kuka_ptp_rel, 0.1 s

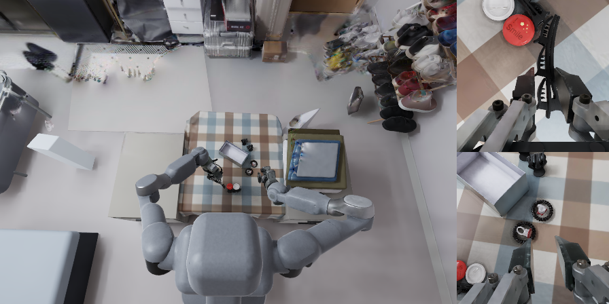R joints -2 27 -79 112 92 -5 40, 428 -207 182, 55 15 -82, 26 -97 0, 25. L joints 12 -66 54 -60 4 -13 64, 389 50 68, -29 -36 -89, -78 63 0, 20. Camera 63 1 1528, 34 0 -94, 3 -100 1

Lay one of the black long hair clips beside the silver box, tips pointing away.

R: GRIP(24.0)
L: PTP_REL {A1 0.38, A2 0.71, A3 -1.05, A4 -0.34, A5 -0.87, A6 2.84, A7 -0.93}
L: GRIP(8.7)
